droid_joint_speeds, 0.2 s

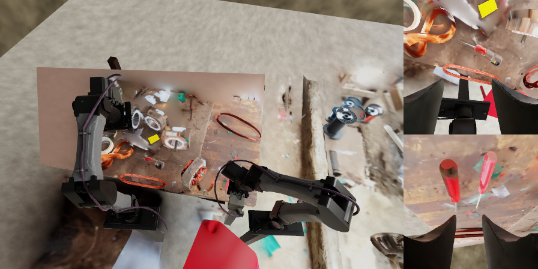R joints 59 71 37 -44 10 -112, 172 -141 64, 25 9 -96, 15 98 14, 35. L joints 7 82 98 -79 2 -2, 276 338 282, 45 2 -89, 15 -99 5, 63. Camera -182 15 982, 53 1 -85, 3 -100 1

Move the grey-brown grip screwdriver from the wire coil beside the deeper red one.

[-0.10, -0.11, 0.28, -0.33, -0.01, 0.08, 0.61, -0.15, -0.11, -0.35, 0.18, -0.16, -0.54, 0.27]
